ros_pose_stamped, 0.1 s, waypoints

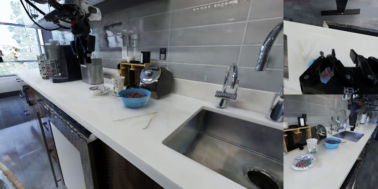R 392 -5 394, -9 -15 -99, 2 99 -15, 45. Camera 28 -503 437, 81 49 -31, 52 -85 0
pose: {position: {x: 0.3920, y: -0.0051, z: 0.3942}, orientation: {x: -0.013, y: -0.996, z: 0.073, w: 0.043}}
gripper: {position: 0.0449}

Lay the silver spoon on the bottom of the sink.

pose: {position: {x: 0.4197, y: -0.0351, z: 0.3641}, orientation: {x: -0.003, y: -0.997, z: 0.055, w: 0.053}}
gripper: {position: 0.0451}
